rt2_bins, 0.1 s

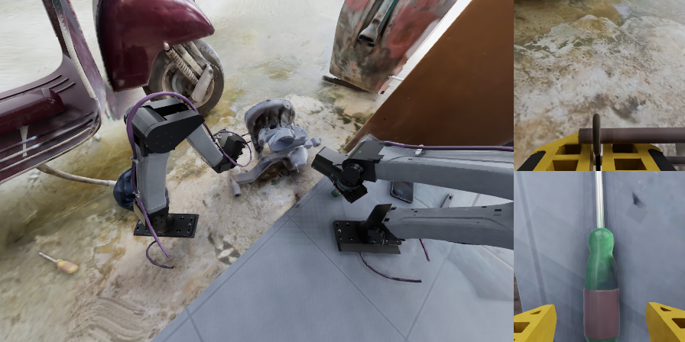R 148 -293 229, 26 -41 -87, -85 -53 0, 55. L 389 172 146, 85 20 -49, 34 -92 21, 2. Camera -83 2 736, 49 4 -87, 4 -100 -2

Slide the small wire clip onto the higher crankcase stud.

0 128 128 130 128 128 128 103 129 127 128 128 128 128 255
